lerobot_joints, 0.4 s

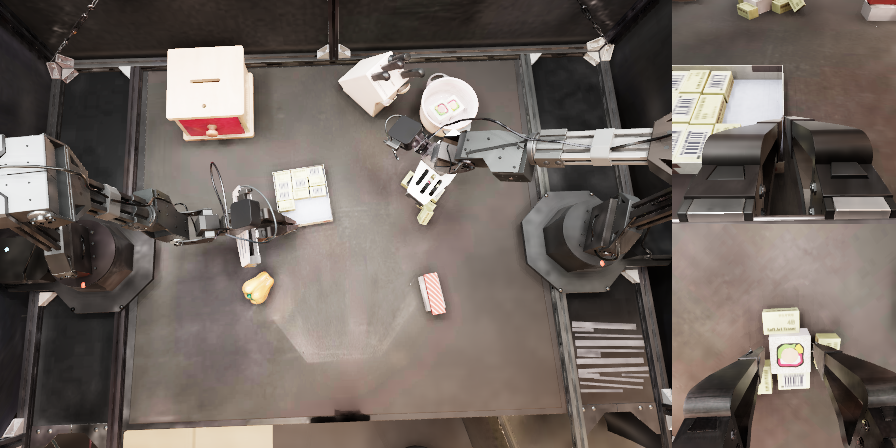R joints -21 0 40 -7 38 22, 134 -170 38, 11 15 -98, 77 -64 -1, 39. L joints 10 14 66 4 -53 1, 53 95 27, 10 -90 -43, -99 -11 1, 1. Camera -146 15 917, 22 -1 -98, -4 -100 0
{"right_j1.pos": -21.1, "right_j2.pos": 0.1, "right_j3.pos": 40.4, "right_j4.pos": -6.6, "right_j5.pos": 38.3, "right_j6.pos": 22.4, "right_grip.pos": 66, "left_j1.pos": 9.8, "left_j2.pos": 13.8, "left_j3.pos": 66.0, "left_j4.pos": 4.4, "left_j5.pos": -53.2, "left_j6.pos": 0.6, "left_grip.pos": 1}

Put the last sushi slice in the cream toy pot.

{"right_j1.pos": -21.2, "right_j2.pos": 2.9, "right_j3.pos": 39.4, "right_j4.pos": -6.5, "right_j5.pos": 38.8, "right_j6.pos": 21.8, "right_grip.pos": 64, "left_j1.pos": 9.8, "left_j2.pos": 13.8, "left_j3.pos": 66.0, "left_j4.pos": 4.4, "left_j5.pos": -53.2, "left_j6.pos": 0.6, "left_grip.pos": 0}
